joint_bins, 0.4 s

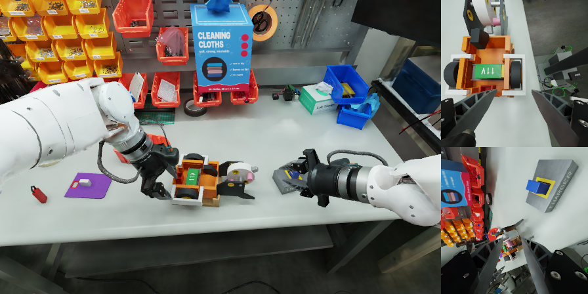R joints 75 -68 -111 -123 -150 27 27, 458 -195 144, 64 51 -58, -50 -29 -81, 32. L joints 136 74 -109 -73 -82 -6 -65, 490 109 98, -6 -33 -94, -98 21 -1, 61. Camera 96 17 658, 68 -8 -73, -12 -99 0

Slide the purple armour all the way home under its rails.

128 128 128 128 128 128 128 97 104 111 140 101 173 83 161 140
